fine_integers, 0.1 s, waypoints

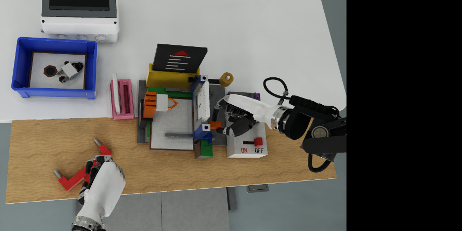R 330 -22 118, -34 85 -39, 94 30 -15, 16, tips -109 118 150, -123 161 166, -106 114 121, -122 112 104, -143 110 95. L 226 256 54, 28 21 -94, 63 -78 1, 53, tips 47 102 187, 50 188 197, 52 125 145, 71 129 131, 93 133 126. Camera 153 203 774, 29 -17 -94, -4 -98 17
33015,-2226,11806,-12803,-15859,-6609,1592,-10945,11815,15049,-12309,16051,16556,-10630,11406,12104,-12214,11213,10428,-14348,11011,9540,22626,25590,5423,-28158,-9947,-5136,5277,4738,10223,18654,5010,18800,19662,5231,12469,14455,7056,12947,13119,9273,13317,12576

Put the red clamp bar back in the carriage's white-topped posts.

33015,-2225,11806,-12796,-15818,-6620,0,-10958,11832,15031,-12309,16049,16556,-10630,11406,12104,-12204,11215,10415,-14345,11011,9536,22307,25926,4899,-28120,-10197,-4835,5810,4747,10308,18660,5025,18700,19677,5231,12469,14455,7056,12947,13119,9273,13317,12575
